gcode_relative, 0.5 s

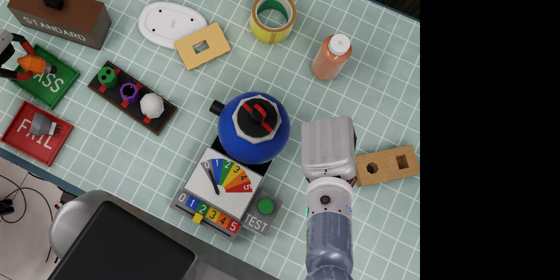R 450 -117 280, 0 2 -100, 87 48 1, 71, tips -14 49 150, -28 133 147, -27 76 81, -46 83 80, -63 89 75. L 402 489 86, 35 -71 -61, 89 45 -1, 34, tips 13 68 143, 28 118 141, 26 80 79, 43 81 74, 61 89 69. Camera 230 -36 1109, 19 10 -98, 47 -88 0

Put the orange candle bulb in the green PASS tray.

T1 G91 G1 X0.0 Y0.0 Z0.0 A0.0 B0.0 C0.0 S77.5
T2 G91 G1 X-0.3 Y-2.2 Z-25.6 A0.0 B0.0 C0.0 S0.0
